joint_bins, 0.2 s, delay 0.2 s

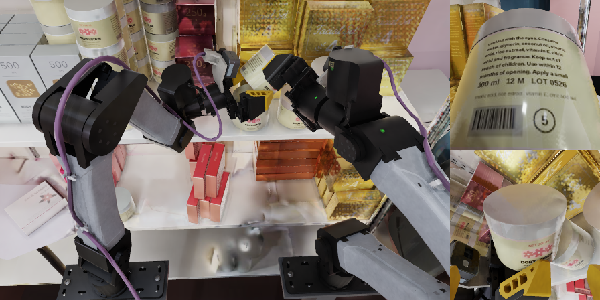R joints 17 36 40 -20 -2 53, 260 -129 184, 90 33 -28, -1 -64 -77, 93. L joints -28 103 42 73 45 -9, 334 -86 138, 29 -94 16, -96 -30 0, 90. Camera -245 8 567, 67 -2 -75, -4 -100 0

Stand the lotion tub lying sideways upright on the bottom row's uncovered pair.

126 149 141 128 127 127 255 128 128 128 128 128 128 200
